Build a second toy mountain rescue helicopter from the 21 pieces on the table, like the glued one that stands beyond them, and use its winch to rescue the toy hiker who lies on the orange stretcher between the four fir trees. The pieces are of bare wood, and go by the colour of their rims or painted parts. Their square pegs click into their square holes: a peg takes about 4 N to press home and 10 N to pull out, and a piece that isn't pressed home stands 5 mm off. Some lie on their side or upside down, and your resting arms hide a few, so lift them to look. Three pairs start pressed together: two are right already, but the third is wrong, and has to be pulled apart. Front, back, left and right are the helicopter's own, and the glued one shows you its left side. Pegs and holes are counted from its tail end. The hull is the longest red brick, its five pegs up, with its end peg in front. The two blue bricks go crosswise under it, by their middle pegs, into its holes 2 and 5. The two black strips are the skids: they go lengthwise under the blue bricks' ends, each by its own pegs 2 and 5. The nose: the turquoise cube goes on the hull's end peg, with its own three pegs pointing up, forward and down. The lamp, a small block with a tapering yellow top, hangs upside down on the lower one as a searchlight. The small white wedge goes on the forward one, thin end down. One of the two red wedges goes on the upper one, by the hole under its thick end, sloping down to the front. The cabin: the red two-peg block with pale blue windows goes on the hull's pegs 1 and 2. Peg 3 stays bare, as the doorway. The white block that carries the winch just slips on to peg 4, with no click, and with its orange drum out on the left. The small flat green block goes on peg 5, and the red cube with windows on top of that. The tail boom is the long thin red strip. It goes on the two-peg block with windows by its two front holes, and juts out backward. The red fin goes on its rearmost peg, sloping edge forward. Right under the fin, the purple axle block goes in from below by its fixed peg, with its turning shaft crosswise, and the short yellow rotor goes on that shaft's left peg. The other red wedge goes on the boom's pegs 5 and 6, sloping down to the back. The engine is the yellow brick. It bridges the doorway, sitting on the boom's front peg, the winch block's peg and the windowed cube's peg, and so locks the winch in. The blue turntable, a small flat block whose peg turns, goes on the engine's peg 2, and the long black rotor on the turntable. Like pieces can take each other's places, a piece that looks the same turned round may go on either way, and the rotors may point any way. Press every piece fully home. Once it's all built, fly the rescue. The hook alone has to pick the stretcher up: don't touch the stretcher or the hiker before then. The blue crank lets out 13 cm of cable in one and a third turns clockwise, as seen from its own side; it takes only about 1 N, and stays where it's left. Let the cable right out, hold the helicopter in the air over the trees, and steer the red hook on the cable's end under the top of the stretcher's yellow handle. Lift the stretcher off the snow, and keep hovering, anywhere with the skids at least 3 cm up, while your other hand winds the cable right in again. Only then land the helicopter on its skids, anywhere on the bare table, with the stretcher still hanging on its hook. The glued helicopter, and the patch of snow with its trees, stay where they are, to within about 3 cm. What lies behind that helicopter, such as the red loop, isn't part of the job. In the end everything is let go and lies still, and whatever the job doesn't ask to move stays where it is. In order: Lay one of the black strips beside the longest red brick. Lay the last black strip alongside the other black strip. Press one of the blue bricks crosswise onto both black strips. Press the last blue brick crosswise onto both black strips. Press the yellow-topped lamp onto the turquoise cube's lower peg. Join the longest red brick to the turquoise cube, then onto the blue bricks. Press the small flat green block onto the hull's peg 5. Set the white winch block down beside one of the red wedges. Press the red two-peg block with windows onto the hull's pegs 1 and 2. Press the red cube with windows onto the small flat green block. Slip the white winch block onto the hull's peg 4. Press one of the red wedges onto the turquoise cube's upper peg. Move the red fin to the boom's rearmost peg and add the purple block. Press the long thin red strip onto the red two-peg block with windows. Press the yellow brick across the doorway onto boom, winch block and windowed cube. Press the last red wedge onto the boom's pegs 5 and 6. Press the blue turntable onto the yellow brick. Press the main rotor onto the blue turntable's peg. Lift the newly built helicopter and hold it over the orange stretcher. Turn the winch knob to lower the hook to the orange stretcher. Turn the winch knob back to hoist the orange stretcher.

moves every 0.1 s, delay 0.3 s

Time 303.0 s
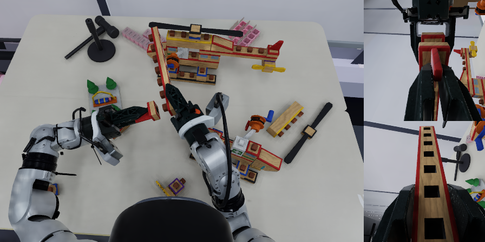C565 R495615322453505588518598504031e531647257 L486617310596481520519598506006e432624263

R498501500
R498501500
R498502500 Le498494501
R498501500 Le497494501
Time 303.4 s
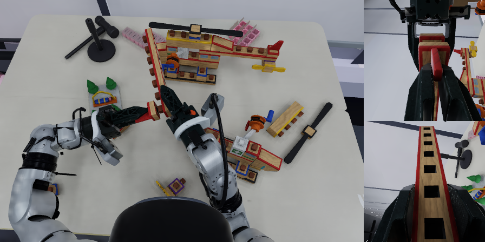C565 R493615321451505587518598504031e530647256 L486617310596481520519598506006e432624263

R498501500
R498501500 L502501499
R497501499
R496501498
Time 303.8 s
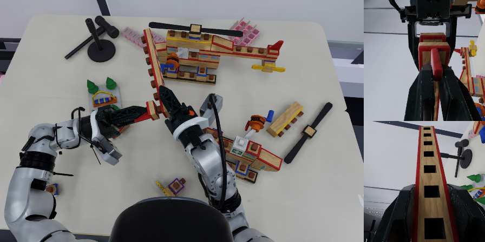C565 R492615321451505587518598505031e530647256 L486617310596481521518598506006e431623263

R497501499500499500490
R497501499 L500501500
R498501499
R498501499
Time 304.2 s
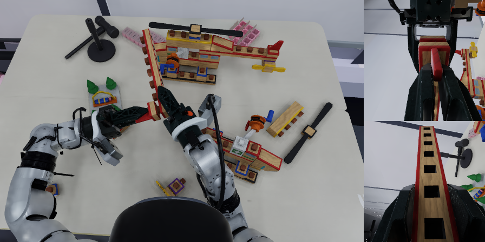C565 R492615321451505587518598505031e530647256 L486617310596480520519598506006e431623263

hold
hold
hold
hold
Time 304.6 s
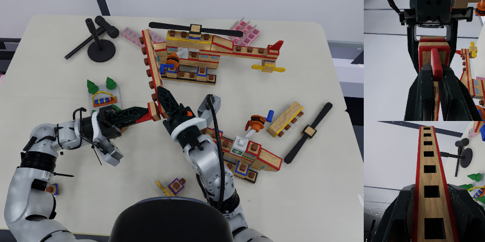C565 R491615321451505587518598505031e530647256 L486617310596481520519598506006e431623263

R494501497500498500490 L501500501
R489501495500497500490 L501499500500501500495
R486501494500495500490 L502499500
R484501492501494499490 L503499499
R485500492501494498490 L504498500
R486499492502494497490 L504498500502501499495
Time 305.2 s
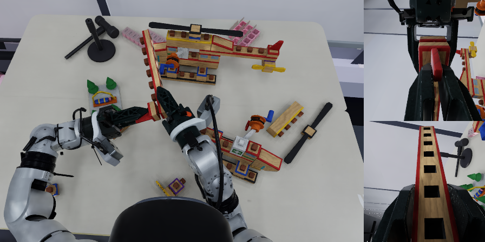C565 R491616321451505587518598504031e529647256 L486617310596481520518598506006e431623263

R486499492501493498490 L504497499
R485499492500491501490 L504497499
R486499492500494502490 L503497499
R487498492501497501490 L504497499
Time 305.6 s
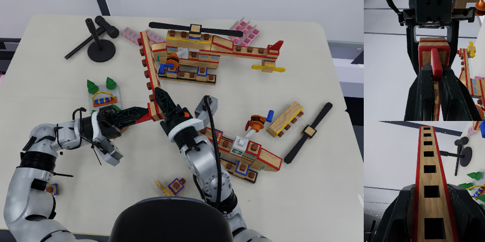C565 R490616321451506587518598504031e529647256 L486618310596481520518598505006e431623263

R487498492501496499490 L504497499
R486498491501493498490 L504496499
R492498494501495498490 L503497499501501500495e499495502
R497498497501498499490 L502498499e499495502
